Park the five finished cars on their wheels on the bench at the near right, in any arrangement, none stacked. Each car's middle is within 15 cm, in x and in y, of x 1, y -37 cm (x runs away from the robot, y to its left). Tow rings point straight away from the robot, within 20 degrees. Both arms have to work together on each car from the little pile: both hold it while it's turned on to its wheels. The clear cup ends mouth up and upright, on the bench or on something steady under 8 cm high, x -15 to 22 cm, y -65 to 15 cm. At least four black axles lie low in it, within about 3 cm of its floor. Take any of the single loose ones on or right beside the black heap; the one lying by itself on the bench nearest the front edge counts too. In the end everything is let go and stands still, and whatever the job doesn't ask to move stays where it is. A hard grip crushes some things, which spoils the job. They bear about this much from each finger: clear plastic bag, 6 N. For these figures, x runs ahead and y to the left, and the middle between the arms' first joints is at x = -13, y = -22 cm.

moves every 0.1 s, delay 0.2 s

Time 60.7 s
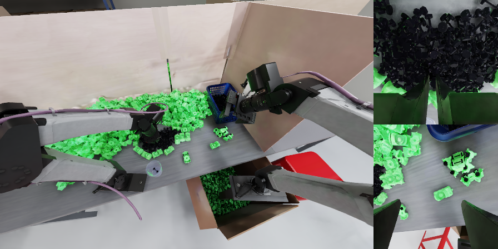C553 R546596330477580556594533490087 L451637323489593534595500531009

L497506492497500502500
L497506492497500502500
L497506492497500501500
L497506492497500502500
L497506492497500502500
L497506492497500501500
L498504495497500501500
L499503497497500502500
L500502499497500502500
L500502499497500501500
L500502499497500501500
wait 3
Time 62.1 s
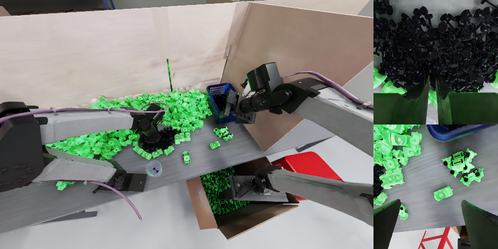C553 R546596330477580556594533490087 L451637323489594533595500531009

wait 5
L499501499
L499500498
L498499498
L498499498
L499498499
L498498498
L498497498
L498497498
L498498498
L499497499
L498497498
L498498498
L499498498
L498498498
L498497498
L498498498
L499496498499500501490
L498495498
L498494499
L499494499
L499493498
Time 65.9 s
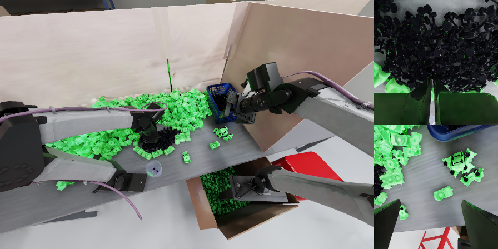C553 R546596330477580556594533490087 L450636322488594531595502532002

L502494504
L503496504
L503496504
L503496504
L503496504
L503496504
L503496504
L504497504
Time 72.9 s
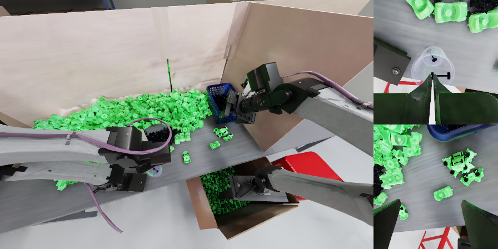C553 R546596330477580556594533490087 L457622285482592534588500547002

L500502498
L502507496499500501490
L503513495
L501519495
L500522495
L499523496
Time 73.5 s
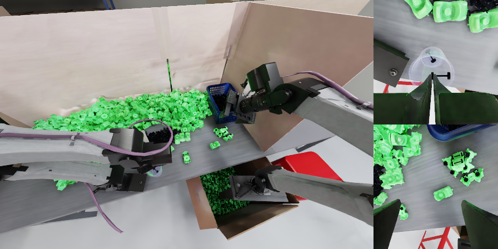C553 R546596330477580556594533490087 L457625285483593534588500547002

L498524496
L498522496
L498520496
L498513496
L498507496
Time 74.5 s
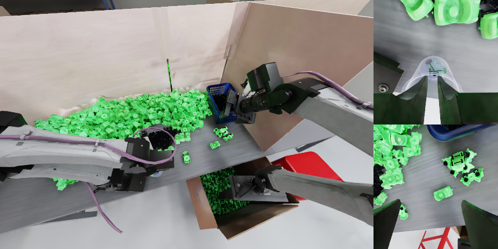C553 R546596330477580556594533490087 L457636285481592534588500547014

L501502496
L500502496
L500502496
L507489496498500497500
L514475496498500494500
L514463499498499493500
L513457503499499493500
L507463509497500499500
L505469516495501504500
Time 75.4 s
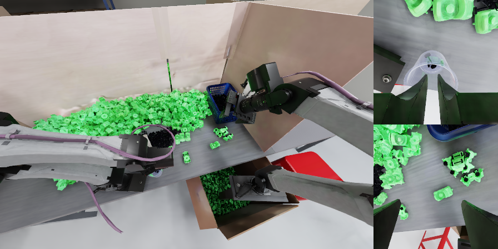C553 R546596330477580556594533490087 L458629285483593533588499548014

L506482526494500506500
L508493534493499506500
L508499538493498505500
L509498529495500503500
L510497530495500502500
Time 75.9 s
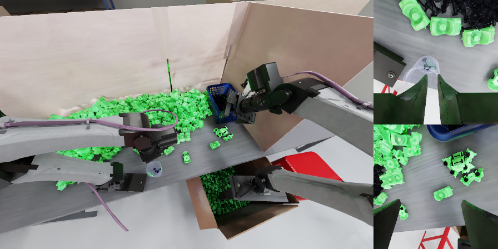C553 R546596330477580556594533490087 L458622295474593526584508554014

L512497535496497501500
L512499542496494502500
L511499532497496501500
L511499533497496501500
L511498537497495501500
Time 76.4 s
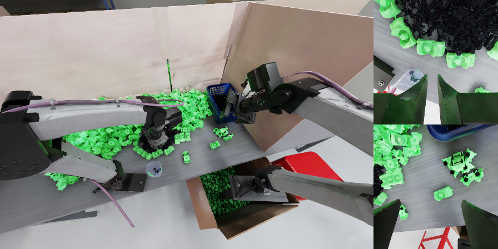C553 R546596330477580556594533490087 L460622309468593518579516559014

L511499544497493502500
L507500533497495502500
L507500534497495503500
L507500537497494504500
L508502545497492504500
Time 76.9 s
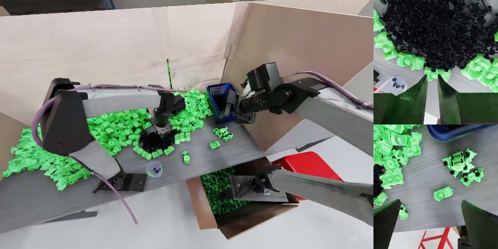C553 R546596330477580556594533490087 L463623323464592511573521565014

L505502534498494503500
L504505532498495504500
L503506530497495505500
L502509530497495505500
L498514517498497504500
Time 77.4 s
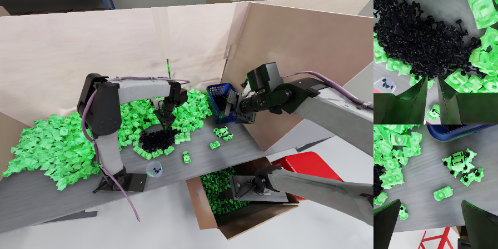C553 R546596330477580556594533490087 L465624336458591502566529569014

L497514507
L497513502
L494515498499500503500
L494513497499500503500
L495511498
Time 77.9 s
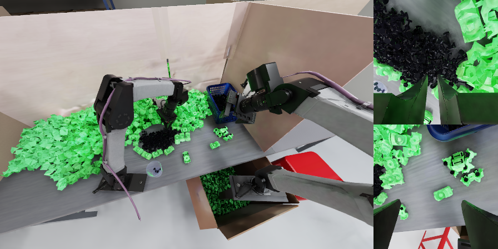C553 R546596330477580556594533490087 L465629340456590499563532571014

L496511498
L497511499
L497511499501500502500
L497508499
L497505499
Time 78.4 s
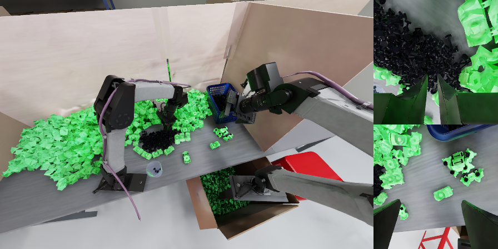C553 R546596330477580556594533490087 L464633340456590499563532570014

L499503500
L499502500
L499502500
L499502500
L499502500
L499502500
L499502500
L499502500
L499502501
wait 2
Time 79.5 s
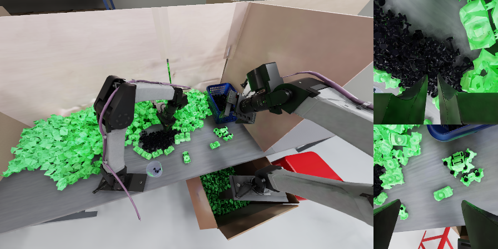C553 R546596330477580556594533490087 L463634339455589499563533570014

hold
hold
hold
hold
hold
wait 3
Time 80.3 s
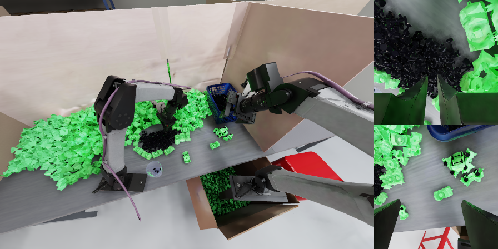C553 R546596330477580556594533490087 L463634339454589499562533571014

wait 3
L498501499
L496502497
L494503496
L495500496
L497497498
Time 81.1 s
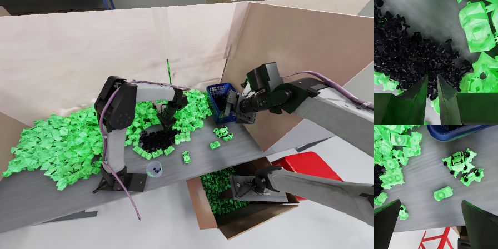C553 R546596330477580556594533490087 L462636339454589499562533571014

L498496499
L498496500
L498495500
L498495500
L498495500
L498495500
L498495500
L498495500
L499495500
L499495501
L500495501
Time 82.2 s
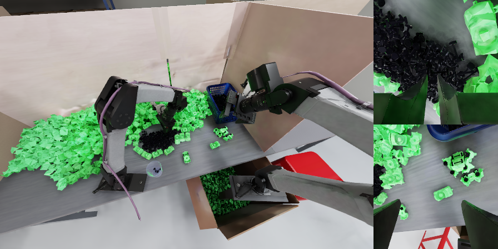C553 R546596330477580556594533490087 L462637338453588498562534570014

L500495501
L500495501
L500495501
L500495502
L500495502
L500495502
L500495502
L500495502
L500495501
L500497501
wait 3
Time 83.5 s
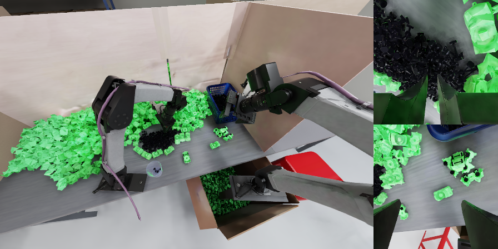C553 R546596330477580556594533490087 L462636338454589499563533571014

L499503499
L499506498
L499505498
L498505497
L498506497
L498504497
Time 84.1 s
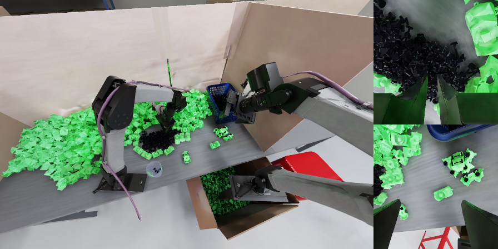C553 R546596330477580556594533490087 L461637338454589499563533571014

L499502499
hold
L500501499500500500494
L500501499500500500494
L499501498499500500492
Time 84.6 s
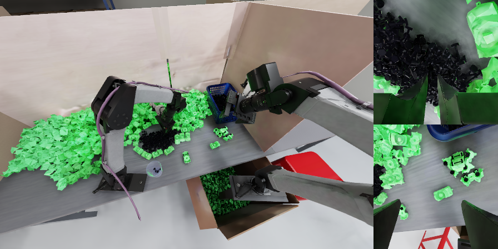C553 R546596330477580556594533490087 L461638338454589500563533571013

L499501498499500500494
L499501498
L499501498
L499501498
L499501498
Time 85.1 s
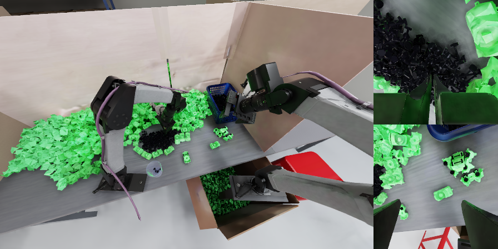C553 R546596330477580556594533490087 L461638338455589500563532570003

L500502499
L500502499
hold
L500502499
L500502499
hold
hold
L500502499
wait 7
L503491503501500499505
L506481508503500498500
L507470500501502498500
L511462494501504498500
L510463482503507495500
L510464475507510492500
L508467465507512491500
L507478475505509494500
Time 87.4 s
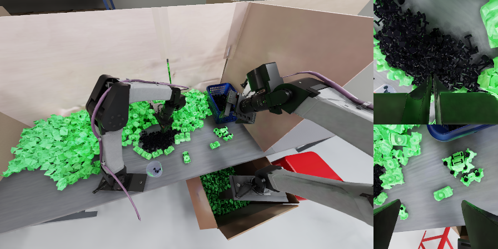C553 R546596330477580556594533490087 L460628332454589500565533568003

L505488473504509494500
L503494467505509494500
L502492457506511492500
L505490468506509492500
L505490469507507492500
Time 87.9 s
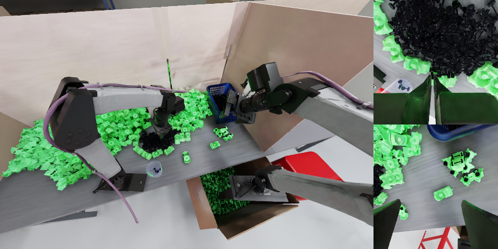C553 R546596330477580556594533490087 L459625320460591508573526563003

L504493465507508493500
L504492458508509491500
L505492472507506492500
L504492472506505492500
L502494467507506493500
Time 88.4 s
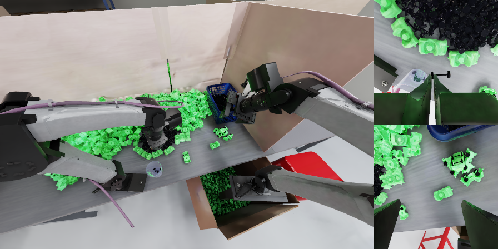C553 R546596330477580556594533490087 L459622304471593521583514554003

L503493463508508492500
L502493475507504493500
L499495480505504495500
L497497481505505497500
L497497481505507498500
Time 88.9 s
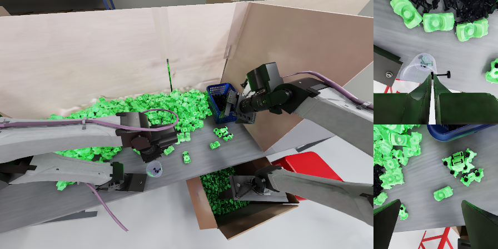C553 R546596330477580556594533490087 L460620292481594528588504547003

L498496485505505498500
L498497489504504498500
L498497493504503498500
L498500497503503499500
L498502499503502499500
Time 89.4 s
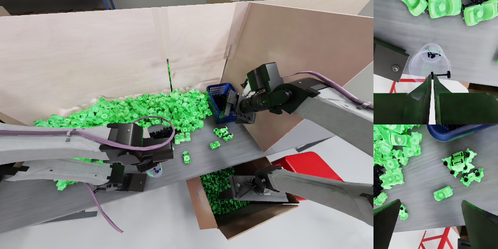C553 R546596330477580556594533490087 L459620285484594532591501541003

L499505500502502500500
L501505501502503499500
L501504501502503499500
L501502501502503499500
L501499501502503499500
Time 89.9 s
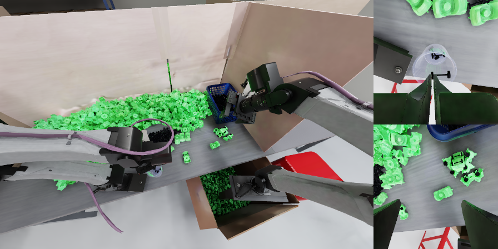C553 R546596330477580556594533490087 L457623284483593532591503541003

L502498501502503499500
L502498501502503499500
L502498501502503499500
L502498501502503499500
L502498501502503499500
L502498501502503499500
L501498500
hold
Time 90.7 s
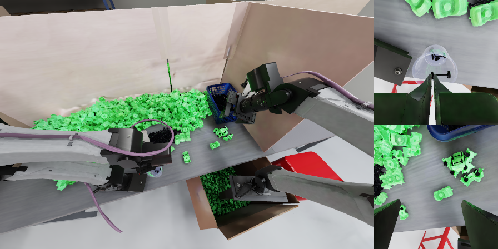C553 R546596330477580556594533490087 L457623284484593533592502540003

hold
hold
hold
hold
hold
hold
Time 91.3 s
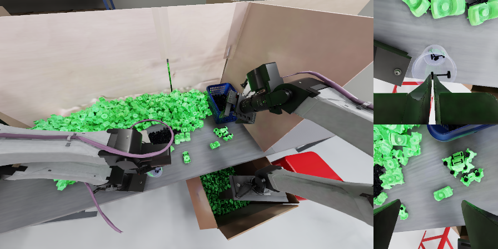C553 R546596330477580556594533490087 L457623284485593534592501538002

L501506499500500500490
L502512498
L500519498
L498522498
L496524499
L496524499500498502498
L496523499500498502498
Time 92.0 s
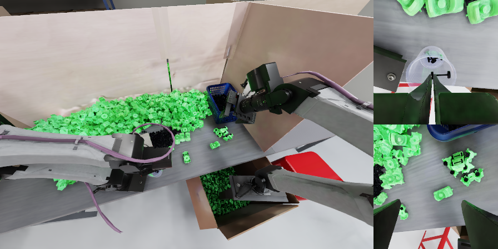C553 R546596330477580556594533490087 L459630284487593535593499537002

L496521499500498503498
L496514500500498503498
L497508500500498502498
L498504500500498501514
L498503500500498501512
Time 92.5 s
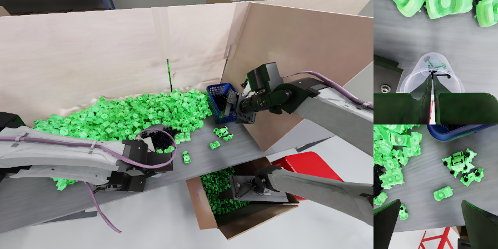C553 R546596330477580556594533490087 L458636284486593535593500537002

L498502500500498501509
L498502500
L499502500
L499502500
L499502500
